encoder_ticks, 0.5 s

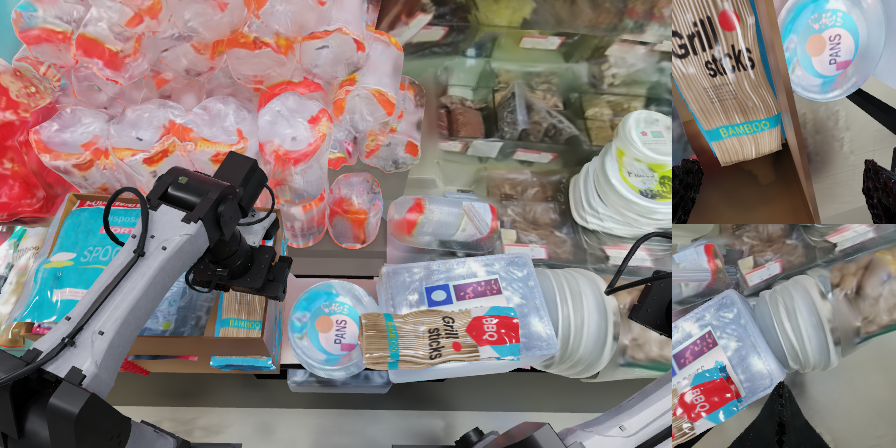R joints -59 79 92 -82 -21 -29, 198 -436 1013, 49 -10 -87, -41 -90 -12, 0. L joints -21 92 85 -83 11 -9, 248 100 910, -7 -17 -98, -22 -96 18, 93. Camera -8 -20 1587, 48 -1 -88, 1 -100 1
1375,2942,3089,1119,1805,1714,0,1806,3092,3012,1107,2172,1947,93

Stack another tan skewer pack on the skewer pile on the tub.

1375,2942,3089,1119,1805,1714,0,1933,3035,2874,1213,2212,1916,94
